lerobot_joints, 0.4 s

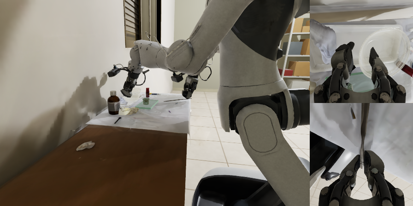R joints -52 -29 12 -133 -44 33 65, 217 -150 27, 18 16 -97, 66 -75 0, 8. L joints 48 -97 -54 -67 63 40 -63, 523 -26 53, 42 -18 -89, 7 -97 23, 28. Camera 54 818 279, 33 -90 -28, -94 -34 0
{"right_j1.pos": -51.9, "right_j2.pos": -29.0, "right_j3.pos": 12.3, "right_j4.pos": -132.9, "right_j5.pos": -43.9, "right_j6.pos": 33.3, "right_j7.pos": 65.2, "right_grip.pos": 6, "left_j1.pos": 47.8, "left_j2.pos": -97.3, "left_j3.pos": -53.6, "left_j4.pos": -66.9, "left_j5.pos": 63.2, "left_j6.pos": 40.1, "left_j7.pos": -63.2, "left_grip.pos": 23}

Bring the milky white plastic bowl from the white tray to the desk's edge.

{"right_j1.pos": -51.9, "right_j2.pos": -29.0, "right_j3.pos": 12.3, "right_j4.pos": -132.9, "right_j5.pos": -43.9, "right_j6.pos": 33.3, "right_j7.pos": 65.2, "right_grip.pos": 0, "left_j1.pos": 47.9, "left_j2.pos": -97.3, "left_j3.pos": -53.6, "left_j4.pos": -66.9, "left_j5.pos": 63.2, "left_j6.pos": 40.1, "left_j7.pos": -63.3, "left_grip.pos": 0}
